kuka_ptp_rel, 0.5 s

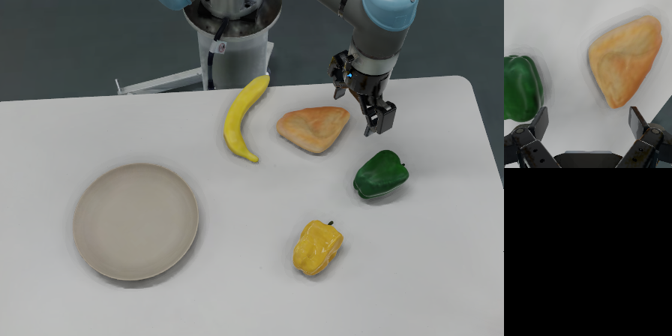R joints 145 -92 -116 -62 90 103, 374 304 96, 0 0 -100, -74 -67 0, 89. Camera 962 214 970, -45 -7 -89, -18 98 1

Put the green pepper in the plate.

PTP_REL {A1 -2.18, A2 -12.28, A3 13.27, A4 -0.89, A5 0.02, A6 -2.69}
